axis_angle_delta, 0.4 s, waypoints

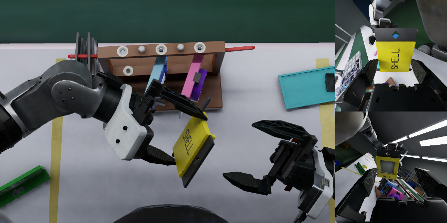R 178 -92 182, 15 89 42, 70 -40 60, 81. L 197 -14 178, -33 -86 -38, -72 49 -50, 72. Camera 87 5 847, 22 1 -98, 0 -100 -1

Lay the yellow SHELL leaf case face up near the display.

right position: -0.7 0.2 0.9; rotation: 0.54 0.74 0.40 3.7; gripper: 8.2
left position: 0.4 -2.1 0.6; rotation: -0.91 0.36 0.22 4.7; gripper: 3.0
